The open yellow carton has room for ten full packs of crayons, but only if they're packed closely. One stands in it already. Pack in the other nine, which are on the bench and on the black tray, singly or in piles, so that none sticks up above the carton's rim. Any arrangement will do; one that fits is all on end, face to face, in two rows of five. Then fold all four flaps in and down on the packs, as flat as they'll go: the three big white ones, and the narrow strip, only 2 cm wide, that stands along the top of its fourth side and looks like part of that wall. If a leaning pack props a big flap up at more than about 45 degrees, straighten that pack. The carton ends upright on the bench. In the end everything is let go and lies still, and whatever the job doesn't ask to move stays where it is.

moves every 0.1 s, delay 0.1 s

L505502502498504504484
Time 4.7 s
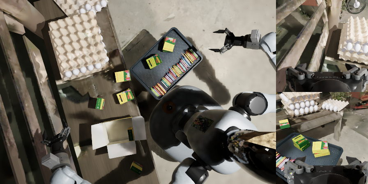C587 R607769340421558520525501597102e718728250 L396736223460562567586501551102e501684119

L509505505495508507484
L520510511490516512488
L526514514486523518500
L532516518484528519500e503483508
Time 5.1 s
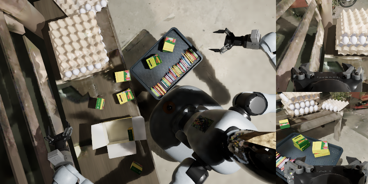C587 R607769340421558520525501597102e718728250 L400739225461564567592519535087e502683120

L533519517483529518500e502480513
L532520515481530517500
L532521515481531515500
L530522515480531514500
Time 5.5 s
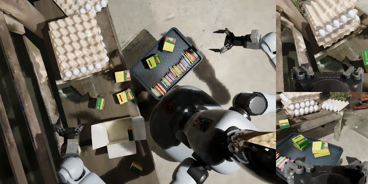C587 R607769340421558520525501597102e718728250 L413746232472571564588546487087e502676125

L529524514479531513500
L528525514478531512500
L527525513477530512500
L527524514477530511500
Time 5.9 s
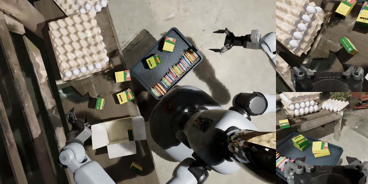C587 R607769340421558520525501597102e718728250 L425755237483585550561549437087e501668139

L528525515476531510500
L528527514475530510500
L527527514475529510500
L527526514476528510500
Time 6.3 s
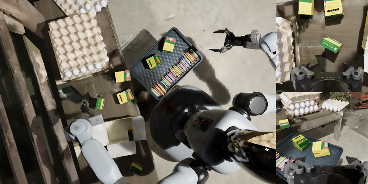C587 R607769340421558520525501597102e718728250 L435765243485596524519527406087e500661159

L527526513476526509500
L521520509482519506500
L515514507488513504500
L506507502495506502500
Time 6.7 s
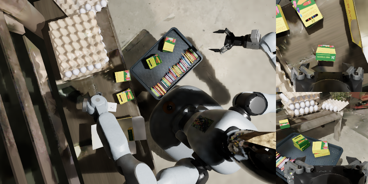C587 R607769340421558520525501597102e718728250 L444774247478598502487499401087e503658177

L504503501e498502501
hold
hold
hold
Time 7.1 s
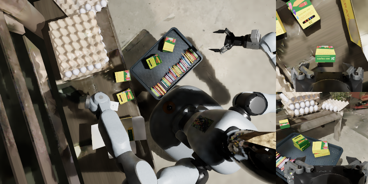C587 R607769340421558520525501597102e718728250 L445775247477597500483496402087e503659179

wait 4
L498509500
L497518499
L497528499
L495532498
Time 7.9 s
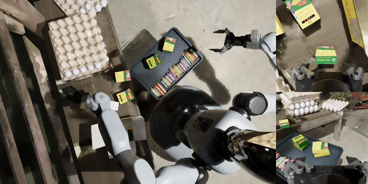C587 R607769340421558520525501597102e718728250 L444779248477597500483496402087e501661180

L495530498
L495526498
L495516500
L496511499
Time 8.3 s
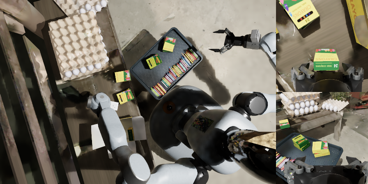C587 R607769340421558520525501597102e718728250 L443791247477597500483496402087e498665183

L497504500
L498501500
hold
hold
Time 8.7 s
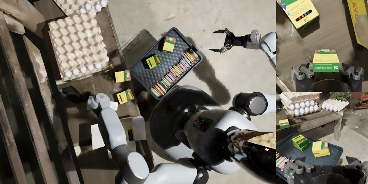C587 R607769340421558520525501597102e718728250 L443793247477597500483495402087e497667183

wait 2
L499499501499500500463
L499500500499500500463
L500500500500500500472
L501500500500500500485
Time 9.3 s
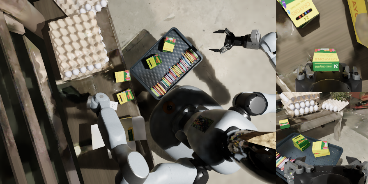C587 R607769340421558520525501597102e718728250 L442792247477597499483495402066e497667184

L501500500500500500485
L501501500500500500485
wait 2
L500496500
L500492500
L500480500
L498469500
L499459499
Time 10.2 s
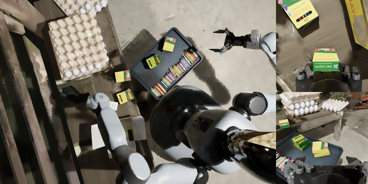C587 R607769340421558520525501597102e718728250 L443788246478597499483495402066e498664182

L501455497
L508454489501497501490
L516457481501495500490
L522462473501494500490e517480459
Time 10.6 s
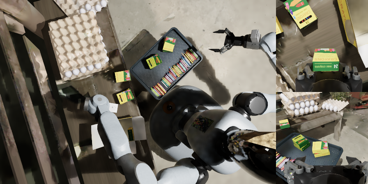C587 R607769340421558520525501597102e718728250 L446772243478597499486495401066e504657175

L525466467502494500490e519482454
L531471465502493500490
L532473463501493500490
L533481461501493500490
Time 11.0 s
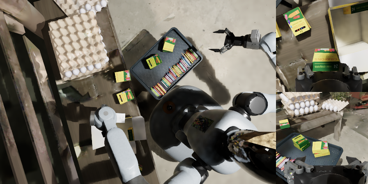C587 R607769340421558520525501597102e718728250 L456760230478598498496497400066e512650159

L533487459502492500490
L535496458501492499490
L535501458501492499490
L533507461501492500490
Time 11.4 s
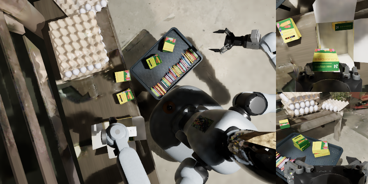C587 R607769340421558520525501597102e718728250 L469756214479598498507499400066e522647141

L531510463501492500490
L524509473501495499490
L516506482501497499490
L506502492
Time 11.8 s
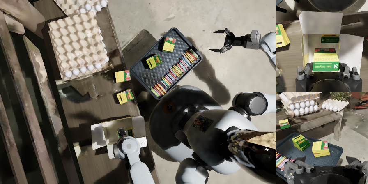C587 R607769340421558520525501597102e718728250 L480760201481598497516501401066e530648129

L501499497
L499498500
L498498500
L498499500
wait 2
L499505500
L498511499
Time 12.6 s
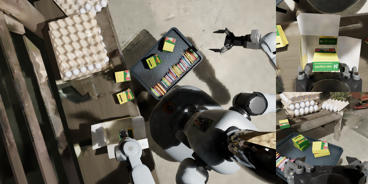C587 R607769340421558520525501597102e718728250 L481760200480598497517501402066e530649127

L500519499499500500490
L501524498
L503528498
L504530498
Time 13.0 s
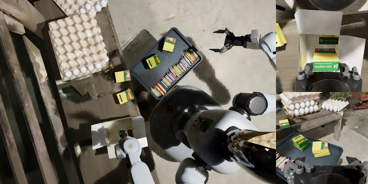C587 R607769340421558520525501597102e718728250 L480767200479598497517501402066e527650129

L506530497
L507529497
L508528497
L508527497
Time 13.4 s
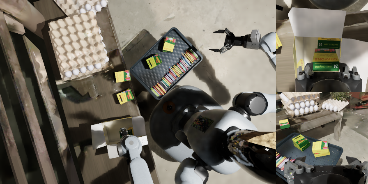C587 R607769340421558520525501597102e718728250 L481778199479598497518501402066e522651131

L508520496
L508513495
L507509496
L506508497
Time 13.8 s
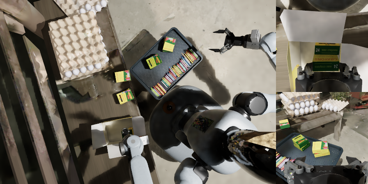C587 R607769340421558520525501597102e718728250 L483784198479598497518500402066e519653133

L504505498
L503503499
L502502500
L502501500
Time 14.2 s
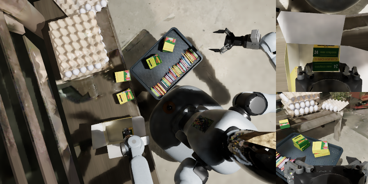C587 R607769340421558520525501597102e718728250 L484786198480598497518500402066e518653133

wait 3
L501501500499500499514
L500501500499500500510
L499500500500500500508
hold
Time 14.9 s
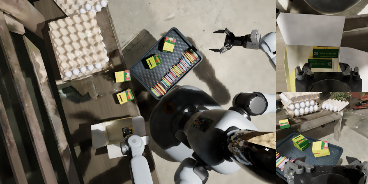C587 R607769340421558520525501597102e718728250 L485786198480598496518500402074e518653133

hold
hold
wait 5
L498498508
L496496516
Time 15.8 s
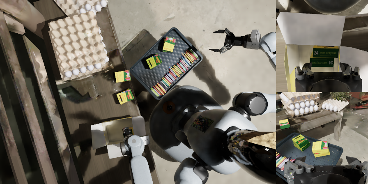C587 R607769340421558520525501597102e718728250 L484786198481598497518500402075e517653134

L488497525
L481500529
L479501529
L482501528
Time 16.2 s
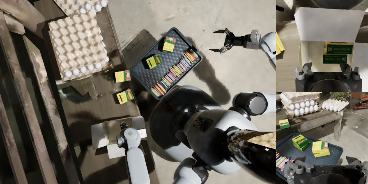C587 R607769340421558520525501597102e718728250 L480785208481598497518500402075e513653142

L485500526
L487500525
L489496524
L491493522
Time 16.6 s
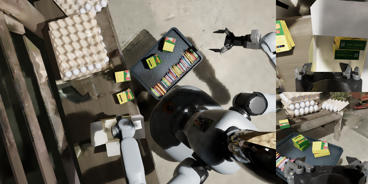C587 R607769340421558520525501597102e718728250 L474785217481598496518500402075e509653152

L494482514
L498473506
L498479503
L498491503
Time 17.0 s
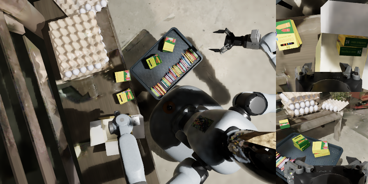C587 R607769340421558520525501597102e718728250 L472778222481598496518500402075e510652154

hold
hold
hold
L501495498499499500511
L501490497499499500511
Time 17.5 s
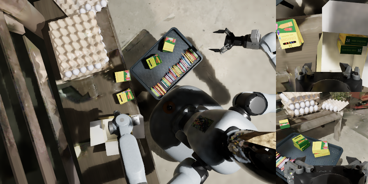C587 R607769340421558520525501597102e718728250 L472777222481598496518500402076e511651153

L501483487499497500509
L503479477498495499500
L506481462496492498500
L507485453495491498500
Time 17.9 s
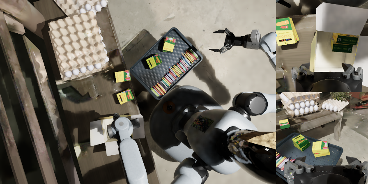C587 R607769340421558520525501597102e718728250 L473770215482598492523496403086e515650148

L509488449496489498500
L511489448497487498500
L513492447498486497500
L514494447499485497500
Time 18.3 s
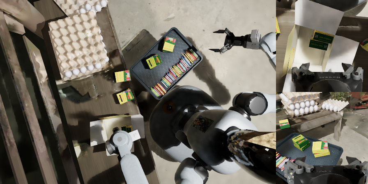C587 R607769340421558520525501597102e718728250 L477765195487598484538490408086e523649135

L517498448500484497500e534498470
L519500449501484497500e539496474
L520504448503483497500
L522508450504482497500
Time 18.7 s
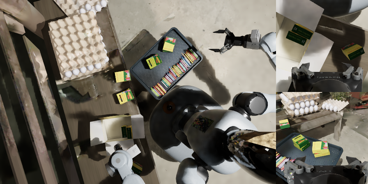C587 R607769340421558520525501597102e718728250 L483764174495598482557488419086e536649123

L526513453506481497500e543504475
L527517455507480497500e546502481
L526518457508480497500
L526520462509481497500
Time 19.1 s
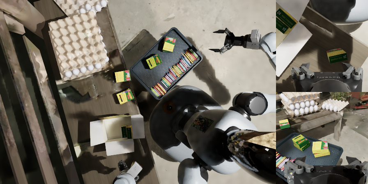C587 R607769340421558520525501597102e718728250 L492769155503600491576492436086e552651113

L520516474507486499500
L515511483505490499500
L508505493502495499500
L502502497
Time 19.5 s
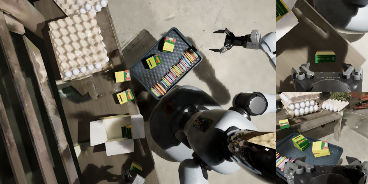C587 R607769340421558520525501597102e718728250 L499775145506600500586495450086e563653108

L500501500
hold
L501510501
L500518501
L504528502
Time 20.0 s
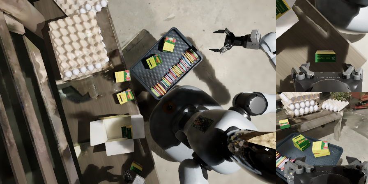C587 R607769340421558520525501597102e718728250 L499777145505600500587496451086e562654108

L504533502
L506531502
L506527501
L504518501
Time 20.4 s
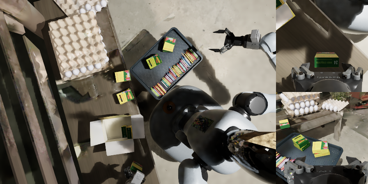C587 R607769340421558520525501597102e718728250 L499788146505600500587496451086e555656106

L504512501
L502506500
L502503500
hold
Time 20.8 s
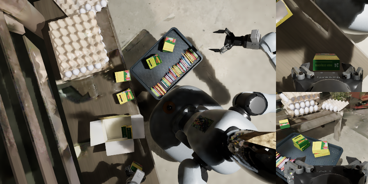C587 R607769340421558520525501597102e718728250 L500792146506600500587495451086e552658106

hold
R494501496500498501484 L501501500500500500464
R487501491500496503484 L501501500500500500464
R473502481500491505488 L500500500500500500473
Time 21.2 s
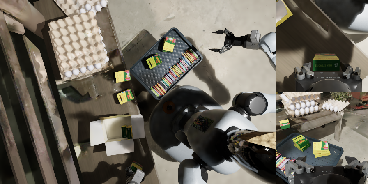C587 R606769339420557519524501597094e717728250 L500793146506600500587495451072e552658106

R462503473500488507500e500493518 L500500500500500500485
R455504467500486507500e499493526 L500495500500500500485
R455508465498485506500 L500490500500500500485
R453507465498486506500 L499477500
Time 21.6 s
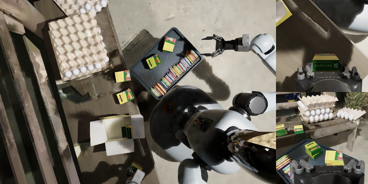C587 R591770329413550505507502600086e717728258 L500792146506600500587494451066e553657106

R452506466498487505500 L498467501
R452506464498487504500 L499458504501502502490
R452506464498487503500 L501453508502504502490
R453508464497488501500 L508455520503508503490
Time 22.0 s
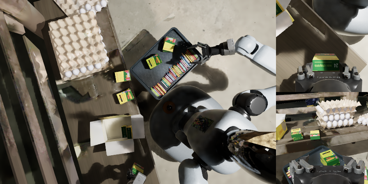C587 R572773316411544489490504599086e713728274 L502779147507600501586494449066e562654108

R453508465497489500500 L513458529504512505490e539495507
R454509465498489498500 L518462538505516505490e537498506
R454510464499490497500 L518464541505517505490
R454510464500491496500 L513470547505519506490
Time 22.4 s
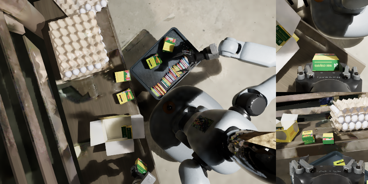C587 R553776304414544475476508597086e702724297 L508762160503600507576502435066e576652110

R455511463501491495500 L507473550505520507490
R456512464502492494500 L498482553505520507490e487496502
R456513465503493493500 L491488554505520508490e472492505
R456514466504495492500 L484498553505519507490
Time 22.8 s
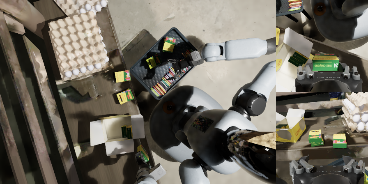C587 R535780290420550467467509594086e680714319 L509753180496599514555514418066e574653110

R456515466505495492500 L476503552505519506490
R456515466507495492500 L472508550504517506490
R456515468508497491500 L469511548503515506490
R458514468509497492500 L469514544502514505490
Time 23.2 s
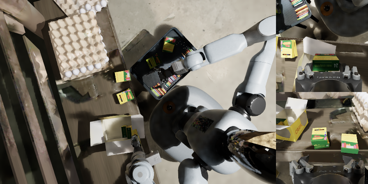C587 R517786278428562468464506593086e649705332 L500755201491597522531524408066e554650114

R459512470509497493500 L469515542502513505490
R470509478507499495500 L477511531502509503490
R479505485505499497500 L485507521502506502490
R491504493502499498500 L492502511501503501490
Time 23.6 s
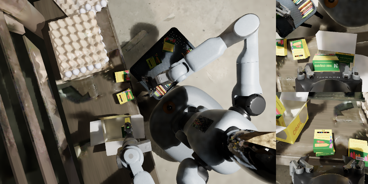C587 R503790268435571474462499593086e621701334 L489761215489596526515527405066e536649123

R495501498 L498500504
L499498501
hold
hold
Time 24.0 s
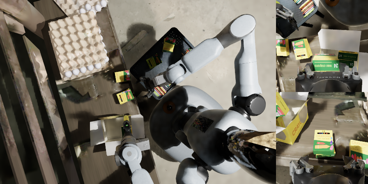C587 R502791267436572475462498592086e618701333 L488761216489596527513528405066e534649124

hold
L500504501
L500510501
L500515500
L502517500
L502518499
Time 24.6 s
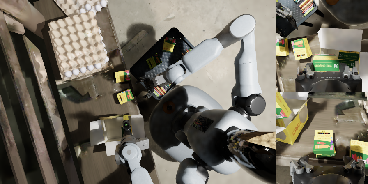C587 R502791267436572475462498592086e617701333 L487765217489596527513528405066e532649125

L502518499
L504510497
L507503495499500499490
L507499494498500500490
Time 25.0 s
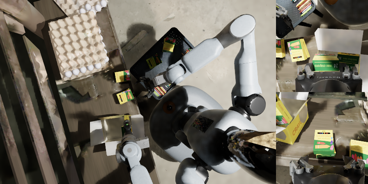C587 R502791267436572475462498592086e617701333 L488770216489596527513528405066e529650126

L507498493497500500490
L504500498493500499490
L500502504490500498490
L497504507489501498490
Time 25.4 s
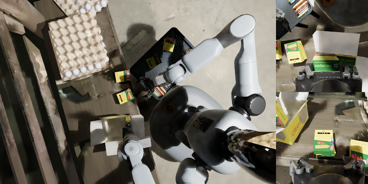C587 R502791267436572475462498592086e617701333 L490769215490597520514522403066e530648130

L497505507489501497490
L497510505491500497490
L497516503494500497490
L500521500494500495490
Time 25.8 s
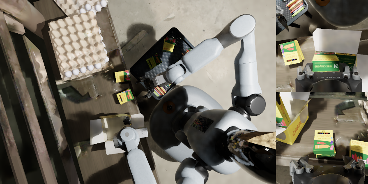C587 R502791267436572475462498592086e617701333 L488770219493599509514510401066e525644143

L500500500500500500490
L500500500500500500490
L503495497
hold
